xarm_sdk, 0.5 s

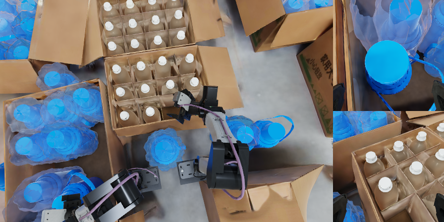R 293 -72 566, 40 78 -48, 88 -47 -2, 89. L -64 459 522, 12 69 -71, 98 -17 0, 89. Camera 83 -5 1397, 22 -4 -97, -18 -98 0
right.set_servo_cartesian([292.8, -71.9, 565.8, -178.0, -61.5, 60.3])
right.set_gripper_position(848)
left.set_servo_cartesian([-63.6, 458.7, 521.9, -179.9, -44.5, 79.9])
left.set_gripper_position(844)

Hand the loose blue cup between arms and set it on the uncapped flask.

finish()
